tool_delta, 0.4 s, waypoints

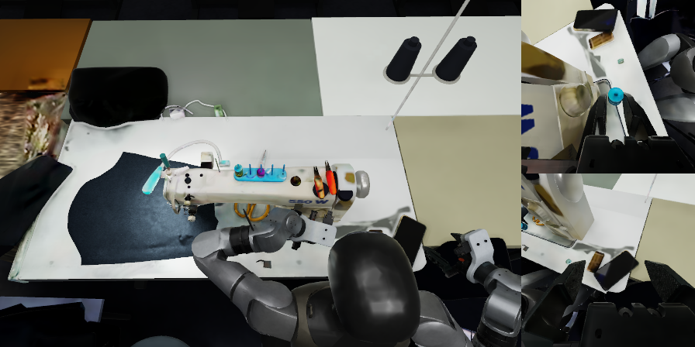R 435 753 185, -32 61 72, 93 5 37, 82. L 149 801 213, 59 81 2, -28 23 -93, 20. Camera 937, 0 90 45, 100 0 0

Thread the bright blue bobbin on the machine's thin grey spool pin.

R500500500 L503453404527510474480
